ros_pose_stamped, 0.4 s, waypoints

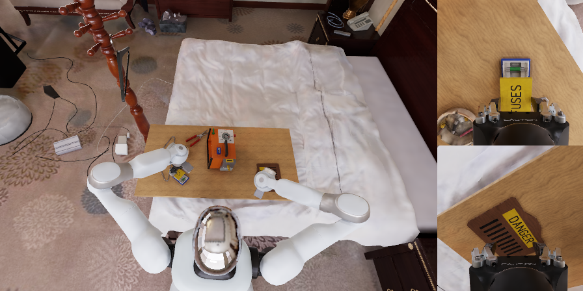R 475 -259 207, 45 -22 -86, 44 90 0, 69. L 488 274 164, 12 18 -98, -83 56 0, 58. Camera -92 1 1411, 54 3 -84, 8 -100 2
right_pose: {position: {x: 0.4747, y: -0.2587, z: 0.2066}, orientation: {x: 0.216, y: 0.941, z: -0.058, w: 0.254}}
right_gripper: {position: 0.0692}
left_pose: {position: {x: 0.4875, y: 0.2744, z: 0.1636}, orientation: {x: -0.468, y: 0.877, z: 0.051, w: 0.097}}
left_gripper: {position: 0.0575}

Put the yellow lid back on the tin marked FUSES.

right_pose: {position: {x: 0.4747, y: -0.2586, z: 0.2066}, orientation: {x: 0.215, y: 0.941, z: -0.058, w: 0.254}}
right_gripper: {position: 0.0702}
left_pose: {position: {x: 0.4780, y: 0.2603, z: 0.1596}, orientation: {x: -0.463, y: 0.881, z: 0.046, w: 0.090}}
left_gripper: {position: 0.0172}
